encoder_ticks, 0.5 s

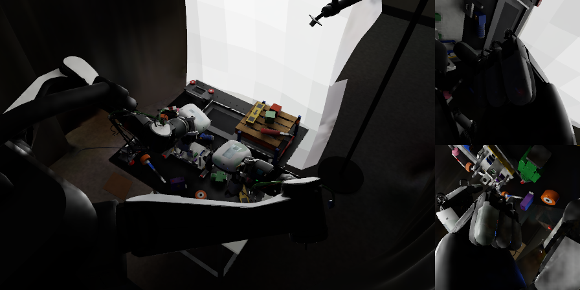R joints -48 -50 63 -56 61 -26, 320 -135 62, -45 42 -79, -37 -89 -26, 80, tips 33 122 72, 35 18 80, 23 74 6, 39 72 -7, 54 70 -19. L joints 19 -92 45 82 88 -19, 378 12 77, 2 -27 -96, 100 -3 3, 9, tips 37 -91 71, 35 -56 73, 19 -74 13, 34 -73 -1, 49 -73 -14. Camera -164 -429 899, 55 34 -77, 53 -85 0
1501,1483,2767,1416,2746,1752,80,33,122,72,35,18,80,23,74,6,39,72,-7,54,70,-19,2259,996,2564,2978,3052,1837,9,37,-91,71,35,-56,73,19,-74,13,34,-73,-1,49,-73,-14

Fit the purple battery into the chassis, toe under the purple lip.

1629,1563,2579,1300,2469,1795,73,33,120,72,35,19,80,23,74,6,39,72,-7,54,70,-19,2263,1227,2441,2985,2872,1906,15,37,-91,71,35,-56,73,19,-74,13,34,-73,-1,48,-73,-14
